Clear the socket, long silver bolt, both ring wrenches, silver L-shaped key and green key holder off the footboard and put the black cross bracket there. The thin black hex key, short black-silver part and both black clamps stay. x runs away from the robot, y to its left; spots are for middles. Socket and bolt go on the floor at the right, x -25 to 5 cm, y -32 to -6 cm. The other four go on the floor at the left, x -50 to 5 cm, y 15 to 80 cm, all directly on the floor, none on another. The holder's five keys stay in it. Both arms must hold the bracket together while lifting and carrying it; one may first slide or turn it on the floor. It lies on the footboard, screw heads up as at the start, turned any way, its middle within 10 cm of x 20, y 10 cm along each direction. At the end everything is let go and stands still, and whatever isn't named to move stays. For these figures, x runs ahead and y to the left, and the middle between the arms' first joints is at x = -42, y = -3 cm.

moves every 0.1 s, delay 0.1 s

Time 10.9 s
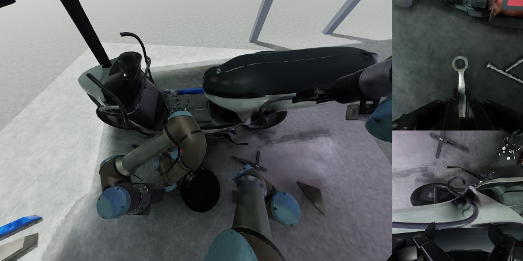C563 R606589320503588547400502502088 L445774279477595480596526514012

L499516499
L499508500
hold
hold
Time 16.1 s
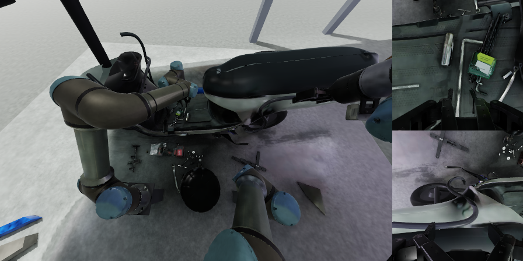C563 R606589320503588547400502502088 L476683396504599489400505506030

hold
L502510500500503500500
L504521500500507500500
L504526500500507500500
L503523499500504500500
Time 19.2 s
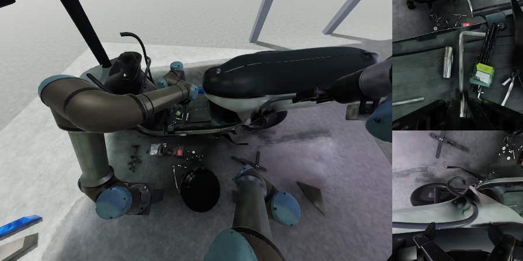C563 R606589320503588547400502502088 L476679387503599488401505515007

L496480430500504499493
L495484426500504500493
L495487426499505500493
L493497425498505501493
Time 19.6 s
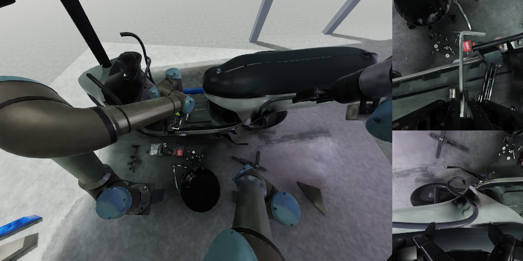C563 R606589320503588547400502502088 L474673361503599488402505520007

L491503426496506501493
L490515426495506502493
L489522429494507503493
L487534433493507504493
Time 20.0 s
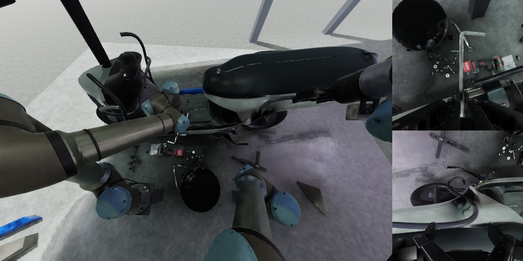C563 R606589320503588547400502502088 L470675334500599483404504527007

L486539437492507504493
L486548443490507504493
L486551448490507504493
L485557452489507505493
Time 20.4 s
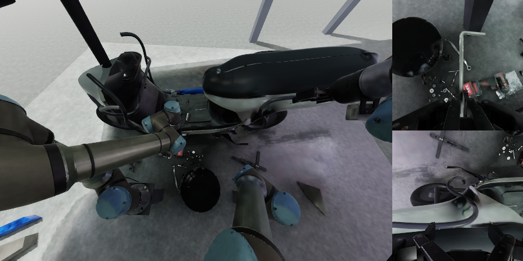C563 R606589320503588547400502502088 L465690311493596473407503535007

L485558452489507505493
L484560454489507504493
L483560456490507503493
L480562462492506502493
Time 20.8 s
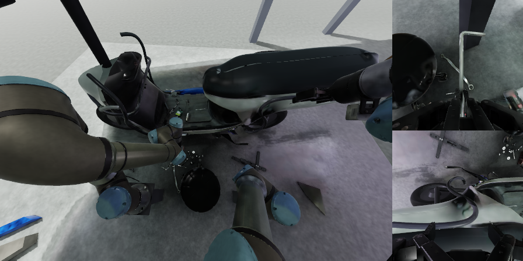C563 R606589320503588547400502502088 L460711295484591462410503543007

L479564465494505500493
L475566474498503497493
L473567480501502495493
L468568492506501492493
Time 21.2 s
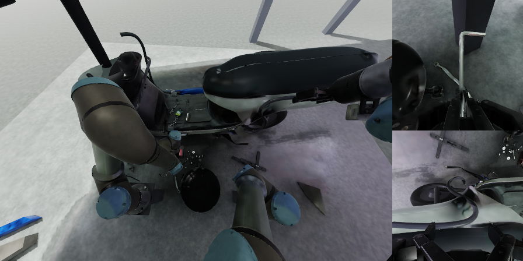C563 R606589320503588547400502502088 L452735283483589457413507548007

L466568500509500490493
L464565512513497487493
L464562518515496485493
L470558518513496487493
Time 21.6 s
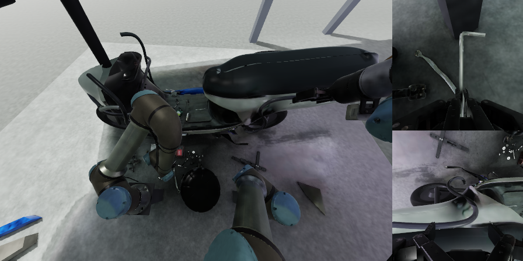C563 R606589320503588547400502502088 L440759285497595469413513548007

L478556513509497491493
L491546508504498496493
L496536503
L501518500
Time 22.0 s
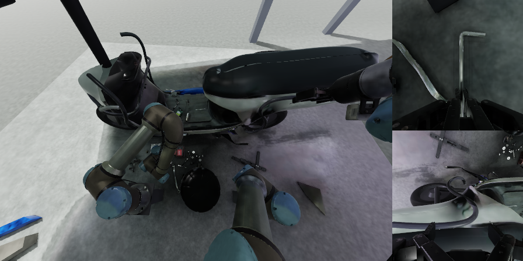C563 R606589320503588547400502502088 L433778289508597479413517547007

L500508500
hold
hold
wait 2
L501500500500500500518
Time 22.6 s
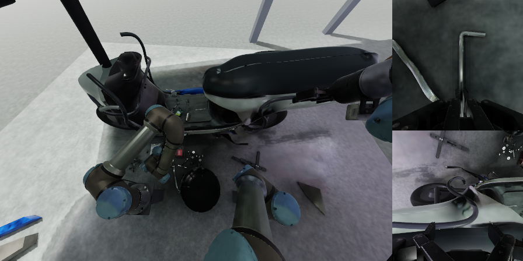C563 R606589320503588547400502502088 L433781289508597479413517547007

L501500500500500500518
L501500500500500500518
L500500500500500500507
hold
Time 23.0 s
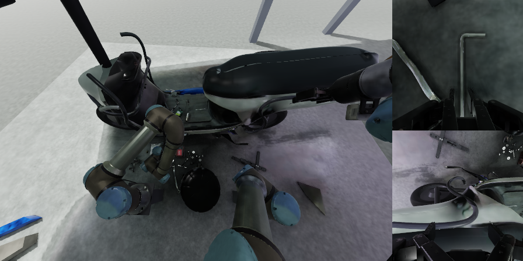C563 R606589320503588547400502502088 L433781289508597479413517547025

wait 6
L500483500
L501467500
L511447503500500505540
L521442507499499510540
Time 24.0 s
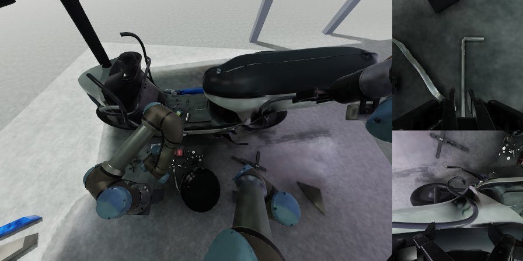C563 R606589320503588547400502502088 L433774289507597479413517547025

L531436512499499514540
L534436515499499515528
L534435519500499514515
L532435522500499513500
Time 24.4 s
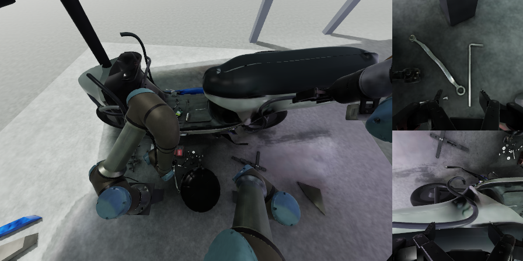C563 R606589320503588547400502502088 L444751293491597477411502546066

L527435525500498510500
L525434527500498508500
L520434530500498505500
L518434532500499503500
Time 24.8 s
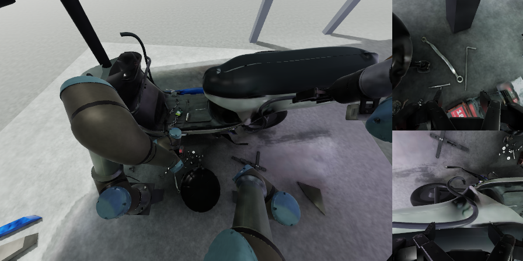C563 R606589320503588547400502502088 L454728302479595477410491544067

L513435535
L510435537500498500500
L506436539500498497500
L504436540500498496500
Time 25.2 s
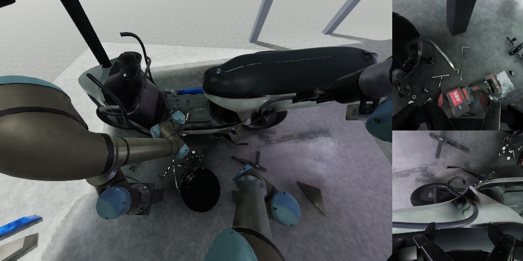C563 R606589320503588547400502502088 L458704314478595476410490542067

L503439544500499495500
L504442547500498495500
L504450554500498495500
L504456559500498495500
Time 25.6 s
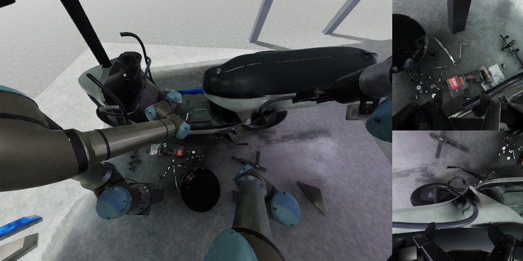C563 R606589320503588547400502502088 L460682330484596475408495540067

L504470567499499497500
L503480570499499497500
L504496573
L503505573
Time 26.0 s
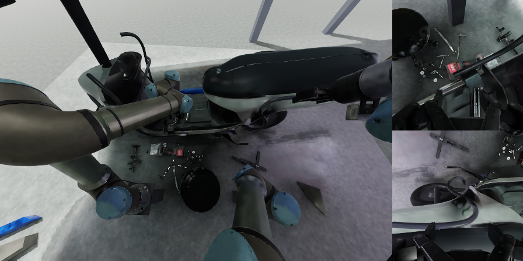C563 R606589320503588547400502502088 L462672354489596475408500538067

L504516566
L502520559
L502526540
L500529527
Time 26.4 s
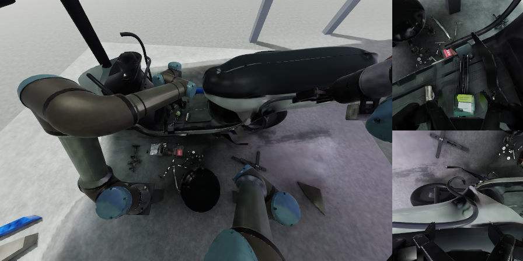C563 R606589320503588547400502502088 L463677377490596474408500538067

L500521510
L499509505
hold
hold
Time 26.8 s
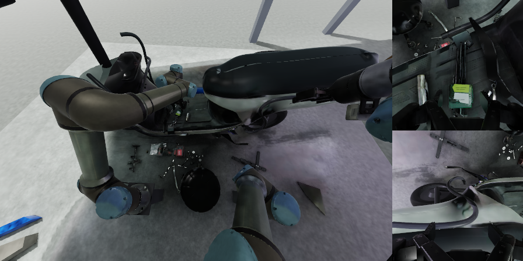C563 R606589320503588547400502502088 L463683382490596474408500538067

L499512501497499501500
L499524501494499503500
L500529501494499503500
L500526500496500502500
L500515500499500500460
